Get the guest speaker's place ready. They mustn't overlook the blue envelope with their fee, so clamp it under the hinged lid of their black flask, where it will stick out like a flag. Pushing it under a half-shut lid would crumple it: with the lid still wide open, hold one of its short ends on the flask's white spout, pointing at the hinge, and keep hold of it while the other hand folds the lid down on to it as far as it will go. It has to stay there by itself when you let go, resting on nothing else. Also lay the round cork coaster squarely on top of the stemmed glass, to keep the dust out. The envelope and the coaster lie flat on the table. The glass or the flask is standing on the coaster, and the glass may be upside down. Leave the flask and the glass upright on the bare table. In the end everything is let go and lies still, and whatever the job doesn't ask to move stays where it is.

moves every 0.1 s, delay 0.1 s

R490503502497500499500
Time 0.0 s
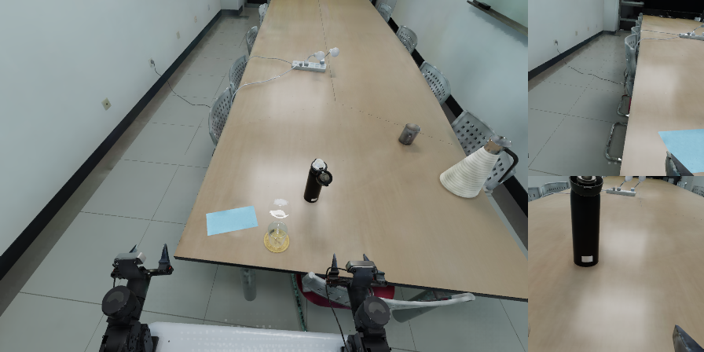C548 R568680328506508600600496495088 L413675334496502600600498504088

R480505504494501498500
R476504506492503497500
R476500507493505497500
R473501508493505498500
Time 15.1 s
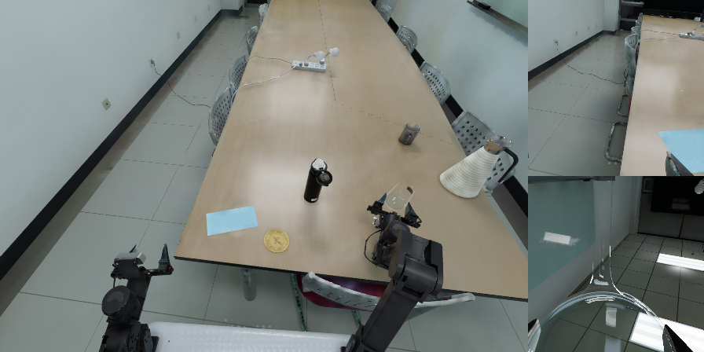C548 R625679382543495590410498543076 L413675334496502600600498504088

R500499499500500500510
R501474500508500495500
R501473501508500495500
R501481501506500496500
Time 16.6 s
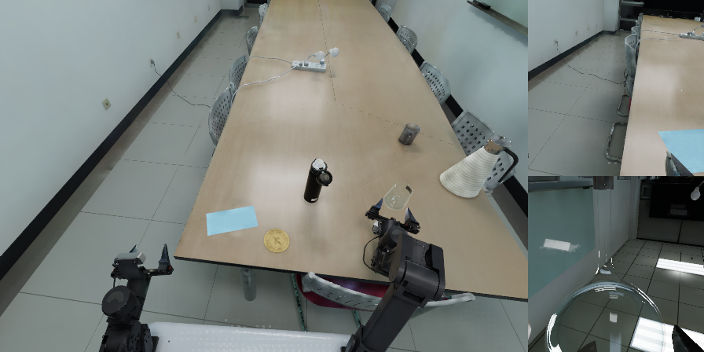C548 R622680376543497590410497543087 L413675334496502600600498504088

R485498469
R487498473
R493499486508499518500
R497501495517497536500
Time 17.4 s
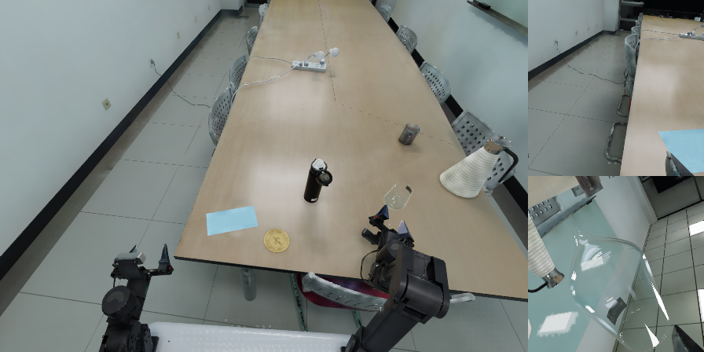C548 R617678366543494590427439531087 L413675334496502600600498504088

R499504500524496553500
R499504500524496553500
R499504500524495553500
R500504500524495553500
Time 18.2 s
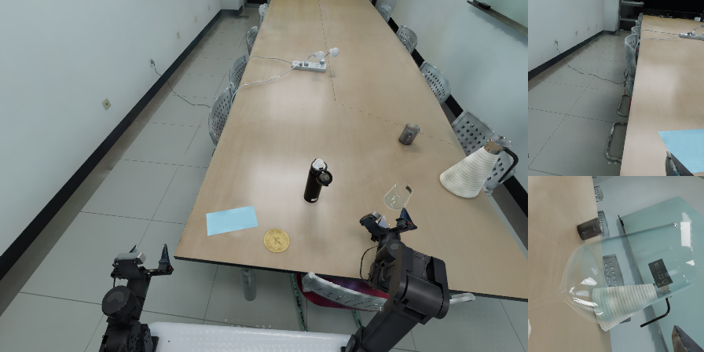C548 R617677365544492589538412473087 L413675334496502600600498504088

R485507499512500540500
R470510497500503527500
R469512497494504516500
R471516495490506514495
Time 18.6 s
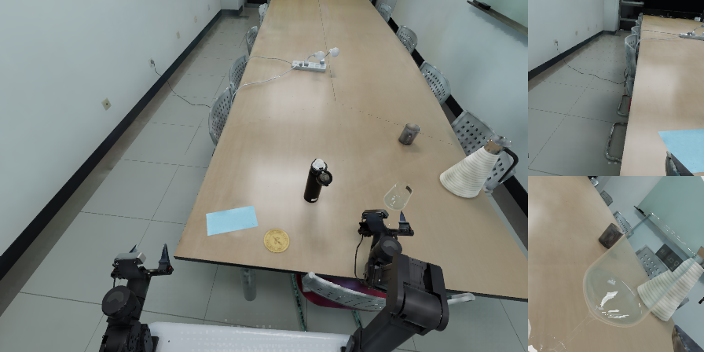C548 R610677365546498589571440462087 L413675334496502600600498504088

R468517494489507514495
R470515495490506513500
R471516494490506513500
R469515494490506513500
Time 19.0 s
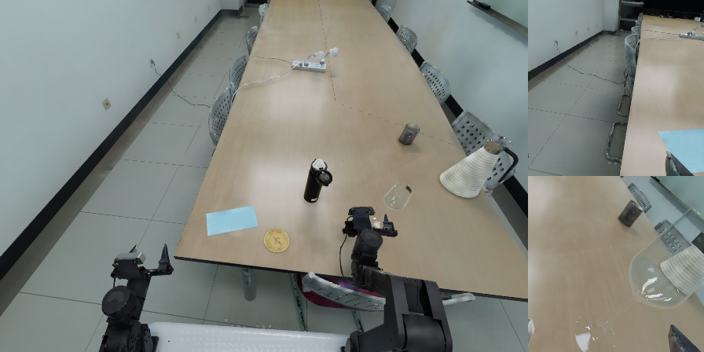C548 R597680364550514585577447464082 L413675334496502600600498504088

R471514494491506512500
R471514494490506512493
R468514493489507513493
R471512493491506511500
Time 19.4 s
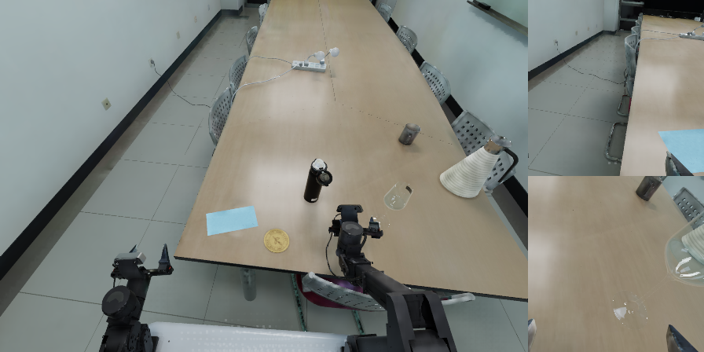C548 R585683363552530580582455464078 L413675334496502600600498504088

R471514491490507511500
R469513491490507512500
R471512492491506511500
R472514491490507510494
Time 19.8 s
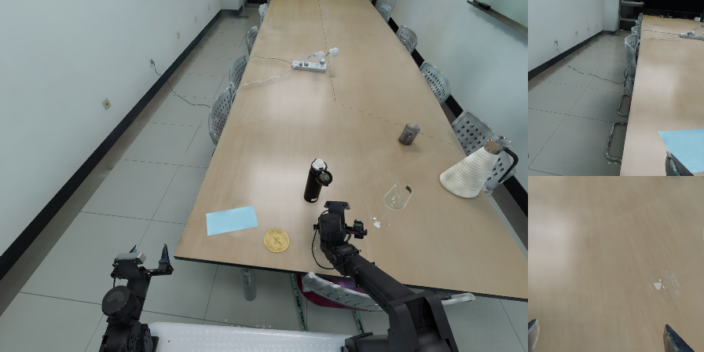C548 R573685362550545574586464464076 L413675334496502600600498504088

R469513491489508511494
R472512491490507510500
R472513489490507510500
R468513489489507510500
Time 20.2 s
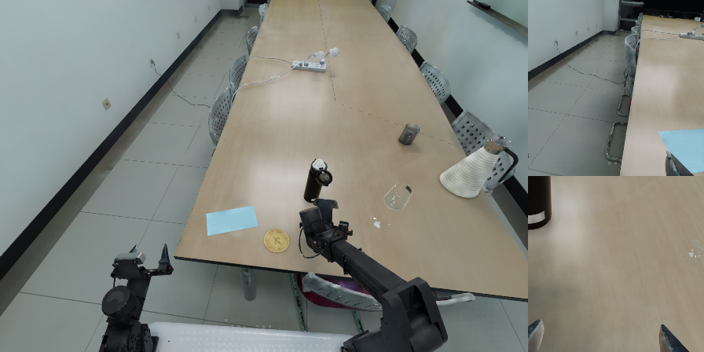C548 R561688361548559565588472461070 L413675334496502600600498504088

R470512490490505510500
R471512489490506510494
R468511490489507511494
R470511490490506509500
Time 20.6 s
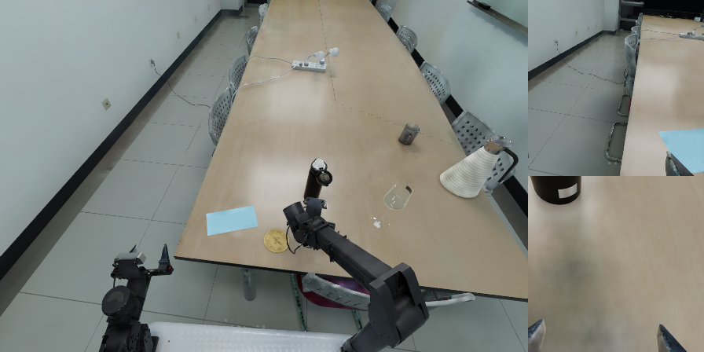C548 R548690360542571556589480458067 L413675334496502600600498504088

R471511489490506509500
R468511489489506510500
R470510490490505509500
R471510489489506509494
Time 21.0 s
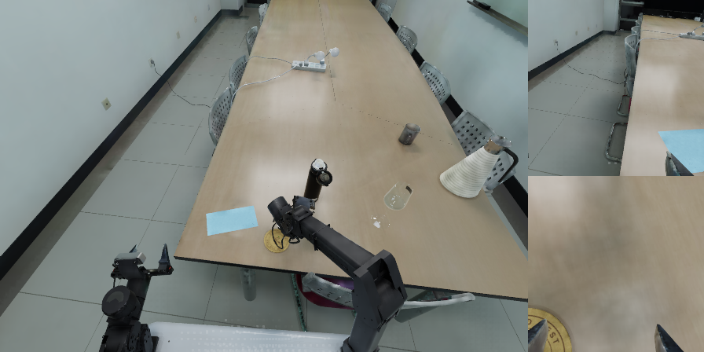C548 R535693358534582546588489455065 L413675334496502600600498504088

R471509490489506509494
R472509489490505508500
R485508490493504504500
R489507491494503503500
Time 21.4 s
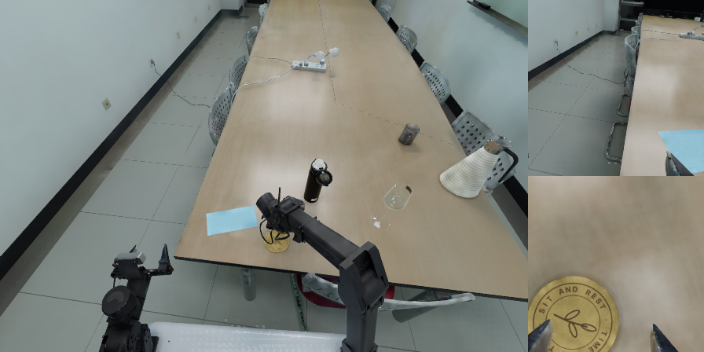C548 R523695357526589537587495451059 L413675334496502600600498504088

R489506493494503503500
R487506493494503503500
R489506492494502502500
R493505493495502501500
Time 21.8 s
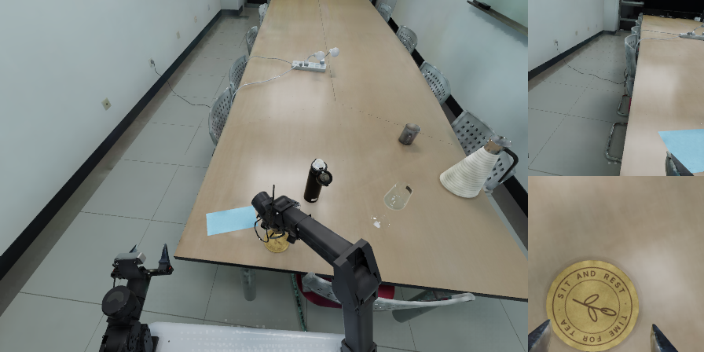C548 R518696356521592532586499448059 L413675334496502600600498504088

R494504493495502501500
R495504494495502500500
R495505493496501500500
R495505493496501500500
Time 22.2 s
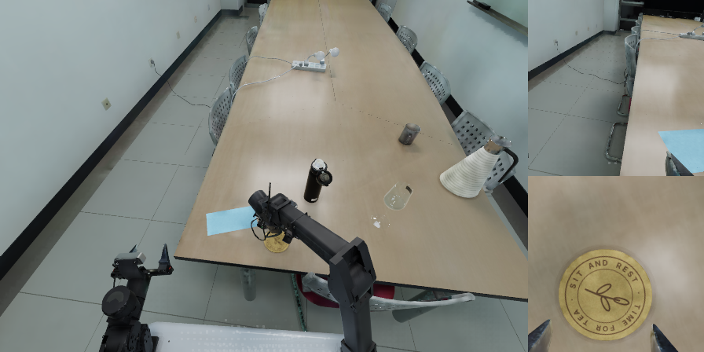C548 R515696356518594529585500447059 L413675334496502600600498504088

R497505494496501500500
R500504495497501499500
R503504495497501498500
R503503495497501498500
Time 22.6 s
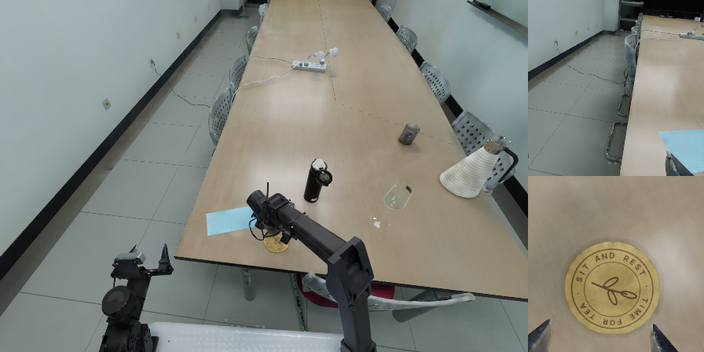C548 R513697355516595528584501446059 L413675334496502600600498504088

R503503495498501498500
R504503495498501498500
R503503496
R502502497
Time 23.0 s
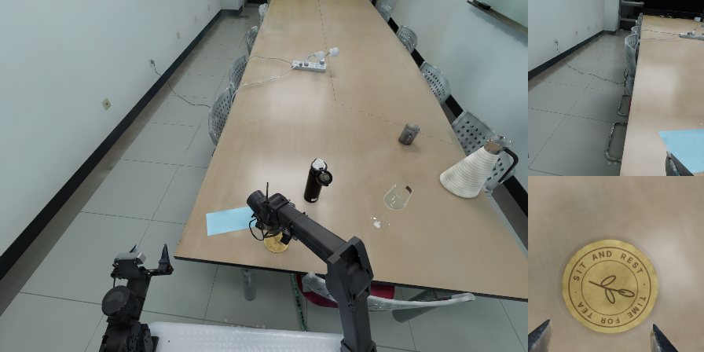C548 R513697355517595526584500446059 L413675334496502600600498504088

R501502498
hold
hold
hold
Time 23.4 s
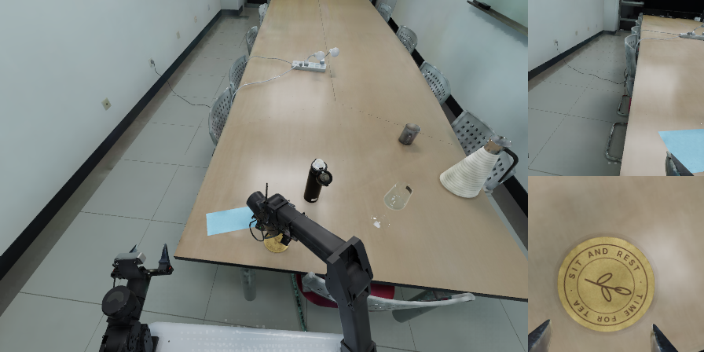C548 R513698354518595526584499446059 L413675334496502600600498504088

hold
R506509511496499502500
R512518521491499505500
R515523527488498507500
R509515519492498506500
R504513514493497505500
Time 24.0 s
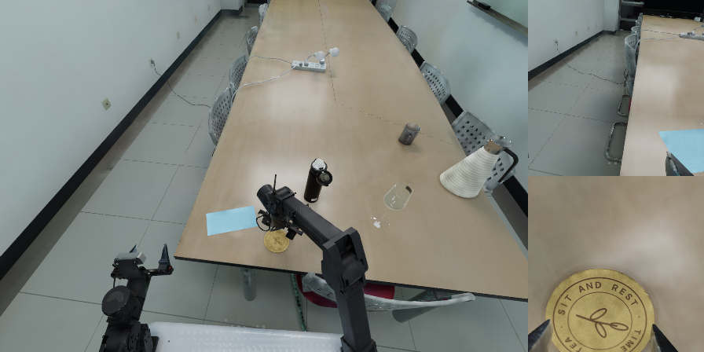C548 R519705361514598516583497445059 L413675334496502600600498504088

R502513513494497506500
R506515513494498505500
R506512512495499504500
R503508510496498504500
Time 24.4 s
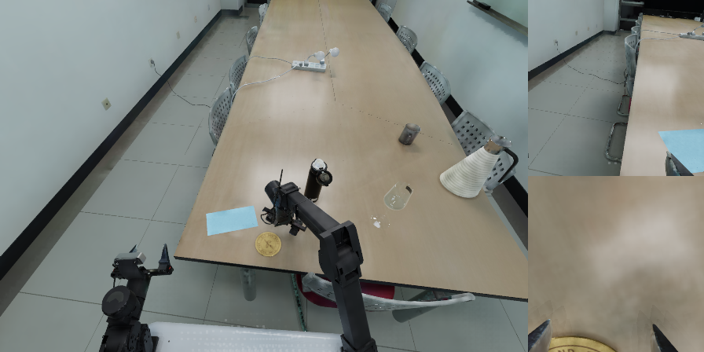C548 R521710366509599509584497446059 L413675334496502600600498504088

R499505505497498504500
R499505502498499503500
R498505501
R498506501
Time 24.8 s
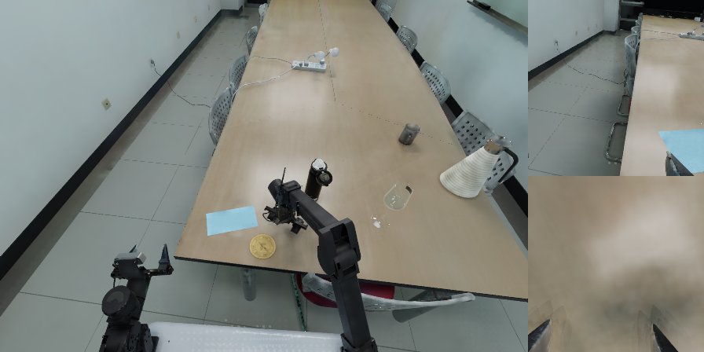C548 R522713368507600506585497447059 L413675334496502600600498504088

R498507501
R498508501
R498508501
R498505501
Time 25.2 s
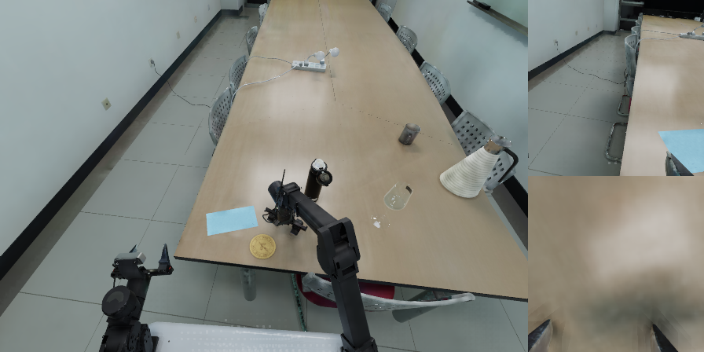C548 R522715368507600506585497447059 L413675334496502600600498504088

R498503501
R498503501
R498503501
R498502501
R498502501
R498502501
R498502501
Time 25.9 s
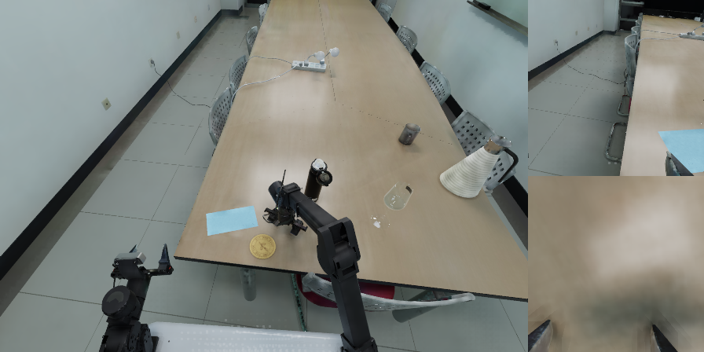C548 R522716368506600505585498447059 L413675334496502600600498504088

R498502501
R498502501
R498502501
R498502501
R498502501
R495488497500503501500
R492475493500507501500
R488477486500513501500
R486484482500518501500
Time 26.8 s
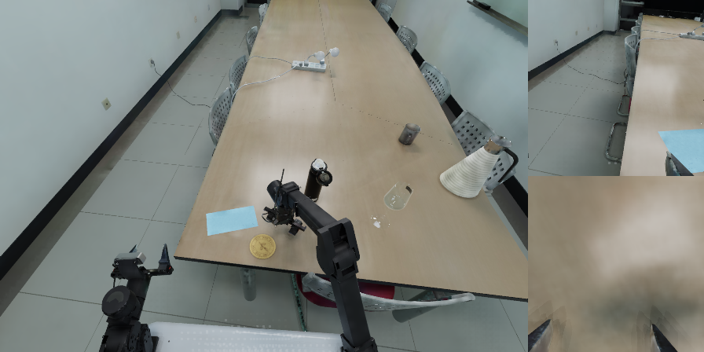C548 R520713367506600505582498443059 L413675334496502600600498504088

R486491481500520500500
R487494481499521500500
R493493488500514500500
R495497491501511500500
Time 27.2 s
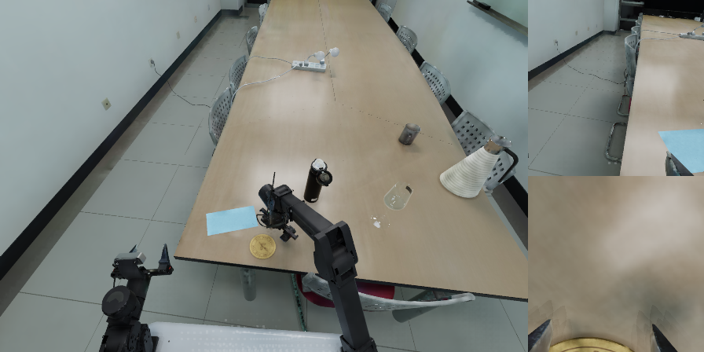C548 R514712360506600503568498427059 L413675334496502600600498504088

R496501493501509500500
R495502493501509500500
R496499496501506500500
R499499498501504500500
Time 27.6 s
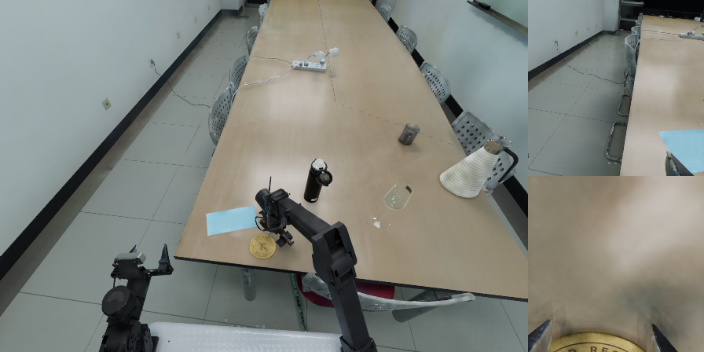C548 R513714357507600502560497420059 L413675334496502600600498504088

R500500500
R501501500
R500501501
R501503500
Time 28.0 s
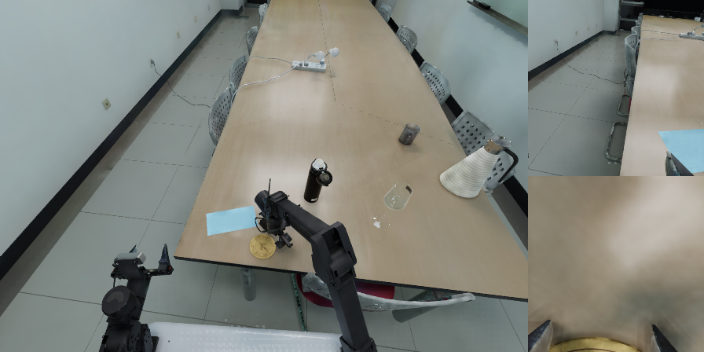C548 R512716357507600502558498419059 L413675334496502600600498504088

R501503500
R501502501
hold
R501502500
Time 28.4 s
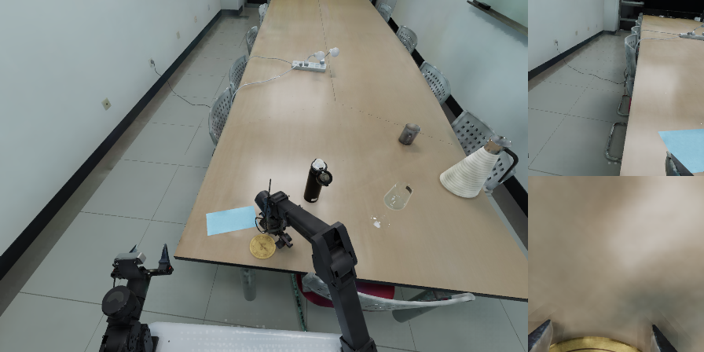C548 R512716357506600503558499419059 L413675334496502600600498504088

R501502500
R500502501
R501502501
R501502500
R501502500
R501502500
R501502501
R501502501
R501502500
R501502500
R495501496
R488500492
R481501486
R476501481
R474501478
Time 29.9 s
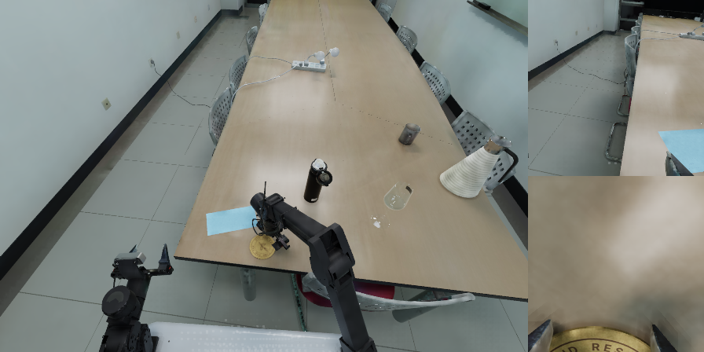C548 R509716356510599506558499419059 L413675334496502600600498504088

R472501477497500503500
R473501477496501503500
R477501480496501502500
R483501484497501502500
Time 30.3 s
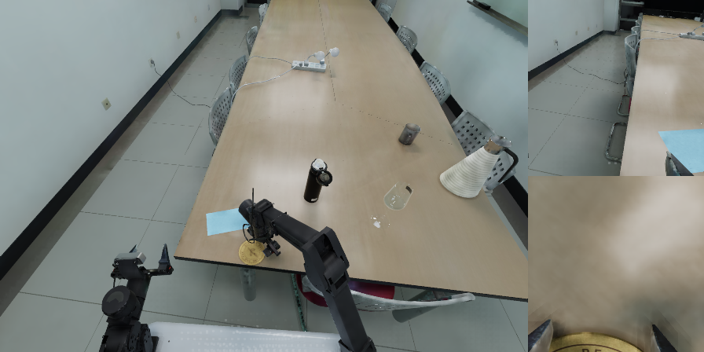C548 R501716350509599506559500419059 L413675334496502600600498504088

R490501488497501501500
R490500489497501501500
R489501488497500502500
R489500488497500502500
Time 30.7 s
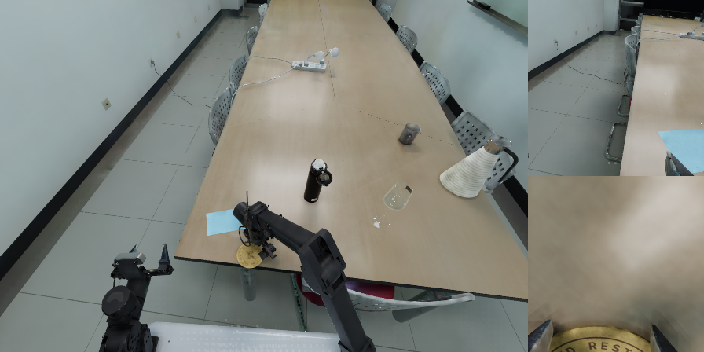C548 R498716348509599506558499419059 L413675334496502600600498504088

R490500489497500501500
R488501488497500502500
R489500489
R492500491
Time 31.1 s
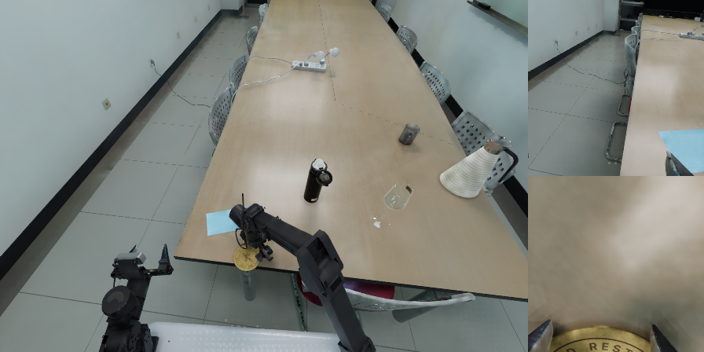C548 R495716346509599505558499419059 L413675334496502600600498504088

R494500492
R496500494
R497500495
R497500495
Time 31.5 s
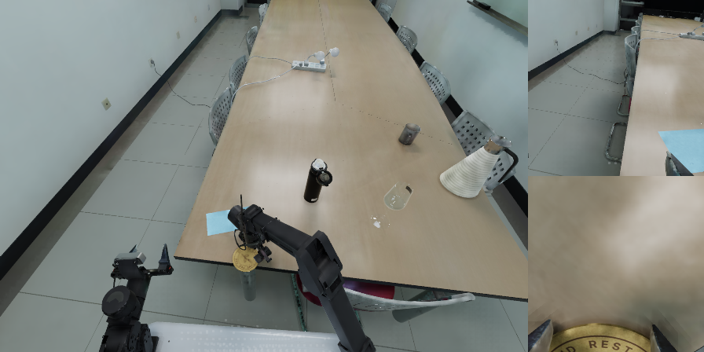C548 R494716345508600505558499419059 L413675334496502600600498504088

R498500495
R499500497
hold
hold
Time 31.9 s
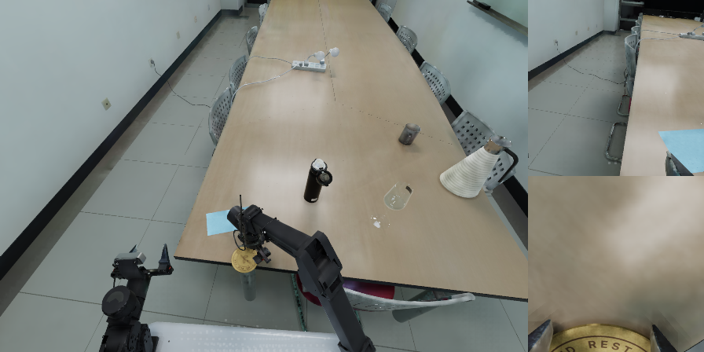C548 R493716344507600504558499419059 L413675334496502600600498504088

R504499502
R507497505
R506482504503501501500
R505467503508501503500
